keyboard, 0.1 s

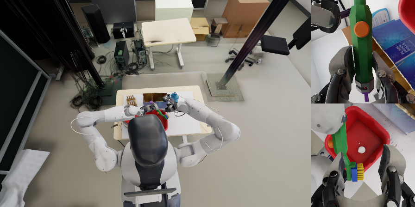R 82 1034 523, -60 75 29, 64 24 73, 58. L 5 1047 540, 80 46 39, -48 87 -4, 28. Camera 1294, 0 87 49, 100 0 0

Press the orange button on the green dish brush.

R> d17 f10 w18 i4 e1 j1 L> d10 f7 s8 k3 q2 l1 x28
